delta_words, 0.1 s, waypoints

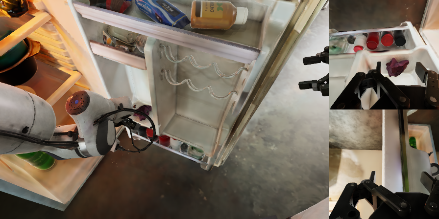R 351 409 369, -71 61 34, -44 0 -90, 88. L -145 754 418, 23 91 34, -86 3 51, 69. Camera 1218, 0 84 54, 100 0 0

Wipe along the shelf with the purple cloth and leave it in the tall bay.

R left 3 near 1 tipaway 0 open 1 L up 1 away 1 tipaway 0 open 1
